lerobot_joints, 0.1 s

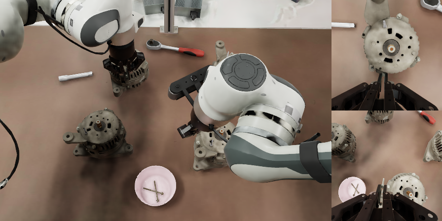R joints 21 8 30 -128 -18 149 32, 389 -70 203, 23 14 -96, 53 -85 0, 8. L joints -17 47 -21 -75 18 118 -57, 629 142 127, 0 1 -100, 28 -96 -1, 8. Camera 0 0 911, 53 1 -84, 2 -100 0
{"right_j1.pos": 21.1, "right_j2.pos": 8.4, "right_j3.pos": 29.7, "right_j4.pos": -127.9, "right_j5.pos": -18.1, "right_j6.pos": 148.6, "right_j7.pos": 31.6, "right_grip.pos": 9, "left_j1.pos": -17.3, "left_j2.pos": 46.9, "left_j3.pos": -21.3, "left_j4.pos": -75.1, "left_j5.pos": 18.2, "left_j6.pos": 118.3, "left_j7.pos": -57.2, "left_grip.pos": 9}

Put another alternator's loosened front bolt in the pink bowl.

{"right_j1.pos": 27.1, "right_j2.pos": 10.1, "right_j3.pos": 28.9, "right_j4.pos": -130.7, "right_j5.pos": -30.1, "right_j6.pos": 154.0, "right_j7.pos": 48.2, "right_grip.pos": 0, "left_j1.pos": -18.0, "left_j2.pos": 46.5, "left_j3.pos": -20.1, "left_j4.pos": -74.9, "left_j5.pos": 16.8, "left_j6.pos": 118.2, "left_j7.pos": -64.4, "left_grip.pos": 0}
